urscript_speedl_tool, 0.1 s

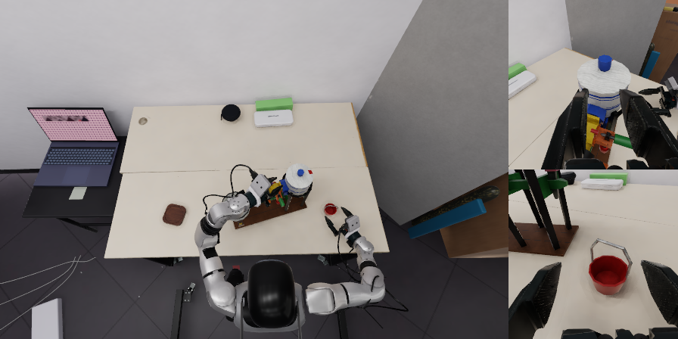R 326 1048 301, -46 22 86, 88 4 47, 80. L 67 788 332, 77 26 58, 60 -1 -80, 30. Camera 1116, -1 90 44, 100 1 0

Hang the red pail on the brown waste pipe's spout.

speedl(in_tool([-0.020, -0.005, 0.006, -0.04, 0.00, -0.02]), a=5) # right
rq_move(0) # right
speedl(in_tool([0.000, 0.000, 0.000, 0.00, 0.00, 0.00]), a=5) # left
rq_move(161) # left
